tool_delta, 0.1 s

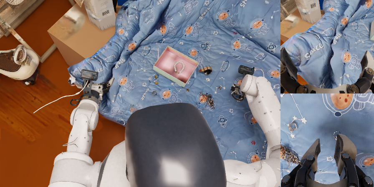R 503 1189 436, 8 97 25, 95 0 -32, 27. L -185 1044 472, 17 28 94, 98 0 -17, 126. Camera 1239, 0 94 34, 100 0 0

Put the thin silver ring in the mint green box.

R497512501499499500505
